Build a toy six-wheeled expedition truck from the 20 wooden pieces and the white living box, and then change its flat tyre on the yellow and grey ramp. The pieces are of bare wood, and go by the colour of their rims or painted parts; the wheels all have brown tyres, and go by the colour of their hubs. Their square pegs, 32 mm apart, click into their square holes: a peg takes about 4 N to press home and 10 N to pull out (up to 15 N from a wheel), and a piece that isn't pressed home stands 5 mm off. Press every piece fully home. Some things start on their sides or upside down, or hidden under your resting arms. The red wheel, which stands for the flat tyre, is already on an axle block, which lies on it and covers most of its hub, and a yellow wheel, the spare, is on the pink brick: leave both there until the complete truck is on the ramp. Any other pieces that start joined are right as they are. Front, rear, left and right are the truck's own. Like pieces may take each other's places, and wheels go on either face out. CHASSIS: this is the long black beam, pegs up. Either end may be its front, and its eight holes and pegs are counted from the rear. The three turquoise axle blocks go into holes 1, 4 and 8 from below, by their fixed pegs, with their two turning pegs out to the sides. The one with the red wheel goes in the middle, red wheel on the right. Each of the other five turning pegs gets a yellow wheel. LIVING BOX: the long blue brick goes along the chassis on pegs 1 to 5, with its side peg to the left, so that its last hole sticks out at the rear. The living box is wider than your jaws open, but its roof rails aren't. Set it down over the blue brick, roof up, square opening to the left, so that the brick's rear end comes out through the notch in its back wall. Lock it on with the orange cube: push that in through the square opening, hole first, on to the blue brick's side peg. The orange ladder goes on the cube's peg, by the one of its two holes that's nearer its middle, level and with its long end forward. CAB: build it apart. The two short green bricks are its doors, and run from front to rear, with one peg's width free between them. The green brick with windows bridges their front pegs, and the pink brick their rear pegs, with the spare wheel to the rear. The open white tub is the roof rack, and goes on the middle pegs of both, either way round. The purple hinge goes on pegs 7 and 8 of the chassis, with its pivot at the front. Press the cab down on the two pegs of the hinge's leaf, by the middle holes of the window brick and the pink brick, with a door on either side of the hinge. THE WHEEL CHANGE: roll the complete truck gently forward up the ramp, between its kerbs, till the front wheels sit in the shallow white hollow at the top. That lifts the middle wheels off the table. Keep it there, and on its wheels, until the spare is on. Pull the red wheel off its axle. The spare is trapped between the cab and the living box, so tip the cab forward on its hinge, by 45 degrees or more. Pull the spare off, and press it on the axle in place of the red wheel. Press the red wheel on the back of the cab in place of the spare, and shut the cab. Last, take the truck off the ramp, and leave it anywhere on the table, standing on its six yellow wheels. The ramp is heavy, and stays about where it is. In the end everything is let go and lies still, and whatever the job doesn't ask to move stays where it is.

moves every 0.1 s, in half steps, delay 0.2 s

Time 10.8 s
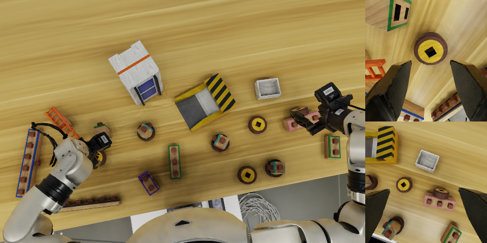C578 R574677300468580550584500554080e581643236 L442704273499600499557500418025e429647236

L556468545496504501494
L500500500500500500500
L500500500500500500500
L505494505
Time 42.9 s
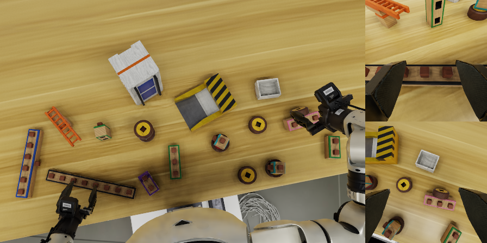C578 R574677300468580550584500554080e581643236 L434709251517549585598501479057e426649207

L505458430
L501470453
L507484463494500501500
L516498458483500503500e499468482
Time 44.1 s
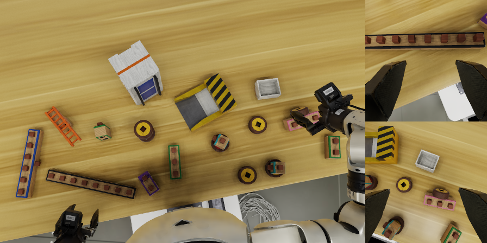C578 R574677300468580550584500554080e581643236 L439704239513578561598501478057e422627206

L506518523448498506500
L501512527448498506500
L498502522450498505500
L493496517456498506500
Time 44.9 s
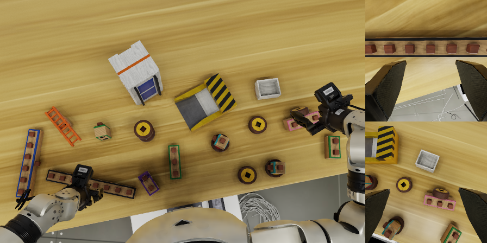C578 R574677300468580550584500554080e581643236 L439708251505599513598497479057e421631218

L488486500485496501500
L496492499
L502492511
L502492511
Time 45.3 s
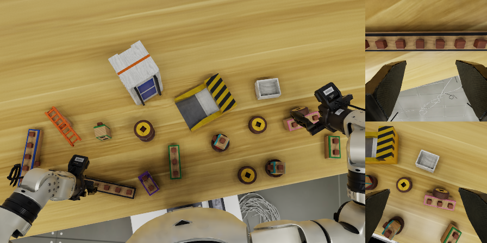C578 R574677300468580550584500554080e581643236 L436706252502600496598497481057e421633224

L502492513
L502494511
L503496507
L501498504
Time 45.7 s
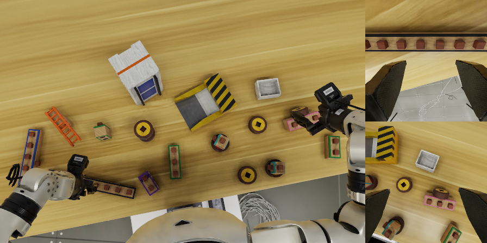C578 R574677300468580550584500554080e581643236 L436705253503600497598497481057e421632224

hold
hold
hold
hold
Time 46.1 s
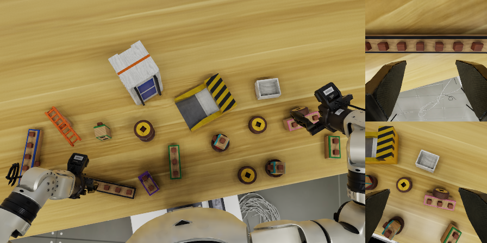C578 R574677300468580550584500554080e581643236 L436705253503600498598497481057e421633224

L498522498500502502500
L498540498502504502500
L495540495
L494534497
L496530497
L499524496
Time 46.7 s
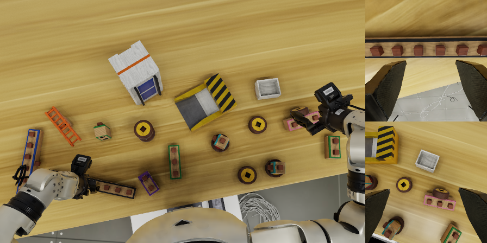C578 R574677300468580550584500554080e581643236 L436711253502600499598498479057e422636225

L495520495
L497520495
L499522496
L499520496
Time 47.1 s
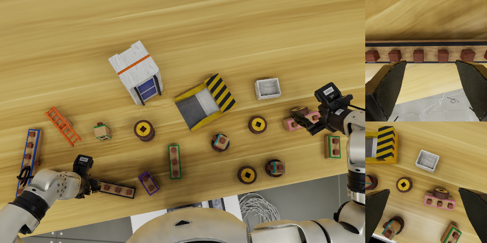C578 R574677300468580550584500554080e581643236 L436714253502600499598498479057e422638225

L497520495
L497520493
L497518493
L499512494
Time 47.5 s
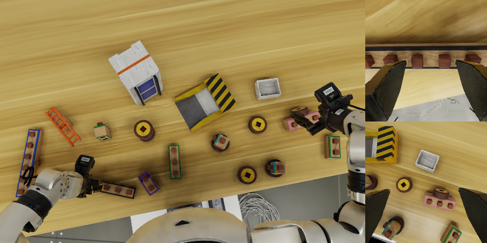C578 R574677300468580550584500554080e581643236 L436717253502600499598498479057e423640226

L499506494
L499504494
L499504494
L499504494
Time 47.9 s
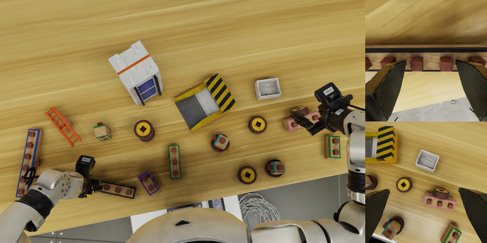C578 R574677300468580550584500554080e581643236 L436718253502600499598498479057e423641226

L499504494
L499504494
L501504494
L501504494
L501504494
L501504494
L501504494
L501504494
L501504494498500500460
L501504494498500500460
L501504494498500500460
L501504494498500500460
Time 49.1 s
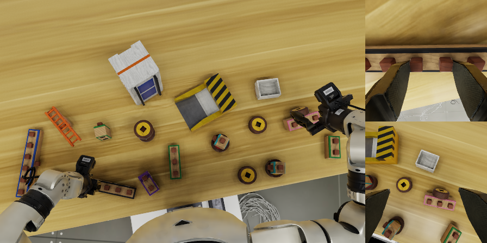C578 R574677300468580550584500554080e581643236 L436718253503600499598497479045e423641226

L501504494498500500460
L501504494
L501504494
L501504494
L501504494
L501504494
L501504494
L501504494
L501504494
L501504494
L501504494
L501504494
L501504494
L501504494
R496508499501488494487 L503474494498504500490
R490516498501474486487 L503444496500506498490
R493514497500476488493 L507448497501506496490
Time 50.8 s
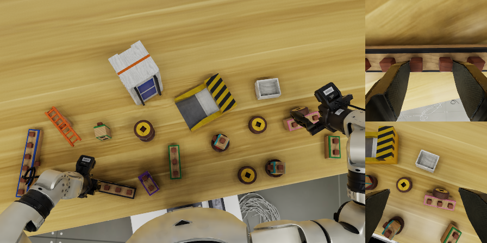C578 R574677300468580550584499555075e581643236 L435718253502600499598498479045e423639226

R493516497501474486500 L517460507506516489490
R493520497501470482500 L524466513509528483490
R490522498500462478500 L521452520514536482490
R491522496500460478500 L522446523514540482490
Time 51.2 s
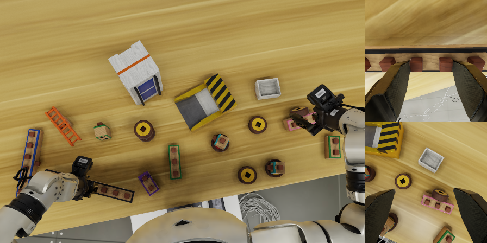C578 R572680300467583545573492568068e581642236 L437710252506600500595494471045e421634223

R491524496500460478500 L524444521514540480490
R489524496502460478500 L525444519514540480490
R489524496502460478500 L524438521514540480490
R488522498502460478500 L526434521516540483490
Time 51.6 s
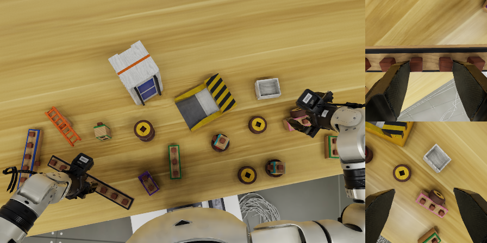C578 R570683300467586538555485582068e582641236 L440702254517598504587487452045e421628221

R490520498502460478500 L530428524516540483490
R491522496500460478500 L532424523514540480490
R491524496500460478500 L534424525514540480490
R491524496501460476500 L534424525514540482490
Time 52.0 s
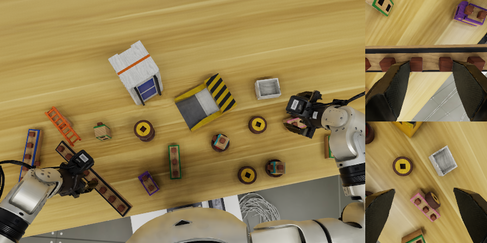C578 R567687299470590531528477593068e581640238 L445688257532595506569482430045e421622217

R491524496503460476500 L540430526516540483490
R491522496502460478500 L540432526516538483490
R491522496502460478500 L540444524516538481490
R491522496500460478500 L540450526516538481490
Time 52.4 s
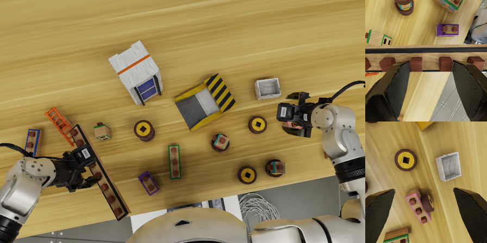C578 R564691299475593526502474597068e581640240 L452676260544590504548480414045e422620217

R491524494500460478500 L539462528516538481490
R491524494500462478500 L541468528516538483490
R491526494500462478500 L545482529516536483490
R489526496500460478500 L549490532518536483490
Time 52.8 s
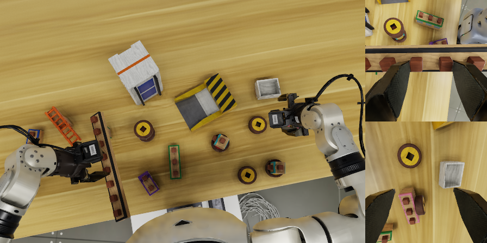C578 R562694299481596522478474594068e580641242 L458671263554584499527482405045e422622221

R489526496500460478500 L555508533518536481490
R489526494500460478500 L559524534516536481490
R491522494500464480500 L555540531513532484490e516562552
R491520496499468482500 L547548529512526488490e522562547
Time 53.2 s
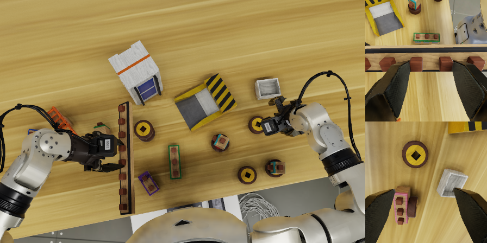C578 R560698298490598519451478584068e579642244 L469673268564577491499489401045e423629230

R492516498501472486500 L539544530514520490490
R493516497500474488500 L535544531514516492490
R492514498500478488500 L532546524509510496490
R492512500500480490500 L526542521507506497490
